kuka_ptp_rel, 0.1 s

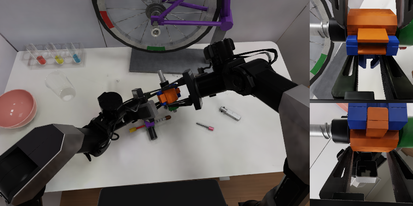R joints 21 113 -90 34 55 85, 334 -61 196, -1 88 -47, -76 -32 -57, 43. L joints -40 120 -51 -62 -20 41, 362 -46 150, 48 -87 -14, -75 -32 -57, 30. Camera 87 -3 696, 42 -3 -91, -7 -100 0

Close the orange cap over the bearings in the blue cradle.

R: GRIP(55.8)
L: PTP_REL {A1 0.01, A2 0.00, A3 0.00, A4 -0.03, A5 -0.06, A6 0.00}
L: GRIP(0.0)
